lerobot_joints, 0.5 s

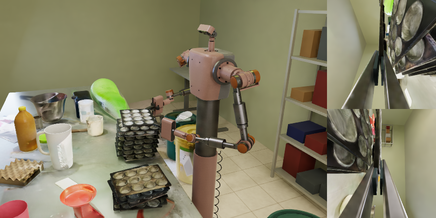R joints 63 -68 -86 -109 -51 -28 -22, 351 -308 278, 87 50 1, -3 3 100, 3. L joints -80 -79 145 -98 25 -9 67, 385 -28 270, 50 -87 4, 3 -3 -100, 3. Camera 949 1675 1035, -32 -88 -34, -94 35 0
{"right_j1.pos": 62.6, "right_j2.pos": -67.6, "right_j3.pos": -86.1, "right_j4.pos": -109.2, "right_j5.pos": -50.6, "right_j6.pos": -27.7, "right_j7.pos": -21.7, "right_grip.pos": 4, "left_j1.pos": -80.5, "left_j2.pos": -79.3, "left_j3.pos": 145.5, "left_j4.pos": -98.3, "left_j5.pos": 25.2, "left_j6.pos": -9.1, "left_j7.pos": 67.3, "left_grip.pos": 4}

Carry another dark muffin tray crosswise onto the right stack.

{"right_j1.pos": 64.1, "right_j2.pos": -71.6, "right_j3.pos": -84.8, "right_j4.pos": -101.5, "right_j5.pos": -49.3, "right_j6.pos": -34.0, "right_j7.pos": -28.0, "right_grip.pos": 0, "left_j1.pos": -79.5, "left_j2.pos": -81.9, "left_j3.pos": 142.7, "left_j4.pos": -89.7, "left_j5.pos": 24.7, "left_j6.pos": -17.2, "left_j7.pos": 69.6, "left_grip.pos": 0}
